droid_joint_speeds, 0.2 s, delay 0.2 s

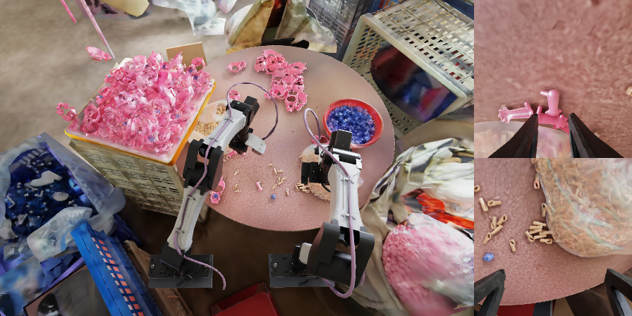R joints -17 77 59 -58 -3 -10, 261 -269 139, 25 -2 -97, -10 -99 -1, 89. L joints -26 144 128 -74 0 85, 437 -8 38, -1 1 -100, -94 35 1, 27. Camera -101 -11 975, 47 2 -88, -1 -100 -2

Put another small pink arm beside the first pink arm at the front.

[0.00, 0.00, 0.00, 0.00, 0.00, 0.00, 0.00, 0.00, 0.00, -0.08, 0.09, -0.01, 0.05, 0.68]
